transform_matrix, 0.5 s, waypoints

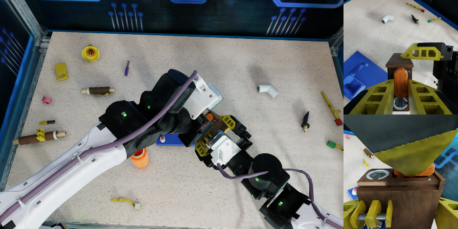R 288 -62 197, 80 58 -17, 58 -65 50, 76. L 293 -37 246, 32 -64 -70, -79 -58 17, 15. Camera 34 34 826, 43 1 -90, 4 -100 1
right matrix: -0.175 0.577 0.798 0.288 0.494 -0.650 0.578 -0.062 0.852 0.495 -0.171 0.197; gripper: 0.076
left matrix: 0.517 -0.794 0.319 0.293 -0.497 -0.582 -0.644 -0.037 0.697 0.175 -0.695 0.246; gripper: 0.015

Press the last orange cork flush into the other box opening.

right matrix: -0.175 0.582 0.794 0.288 0.495 -0.645 0.582 -0.062 0.851 0.495 -0.175 0.195; gripper: 0.035
left matrix: 0.524 -0.790 0.317 0.292 -0.502 -0.588 -0.635 -0.031 0.688 0.174 -0.704 0.249; gripper: 0.000
